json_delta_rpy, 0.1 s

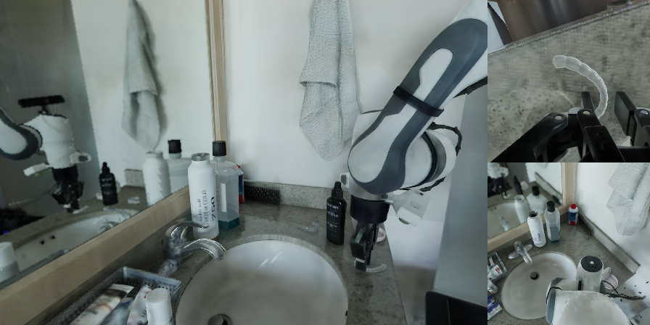R 330 -140 19, 0 0 -100, 13 99 0, 26. Camera 264 448 402, 54 -81 -25, -84 -55 -3

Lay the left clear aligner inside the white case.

{"arm": {"position": {"x": -0.4, "y": -0.1, "z": -0.2}, "grip": 0.31}}
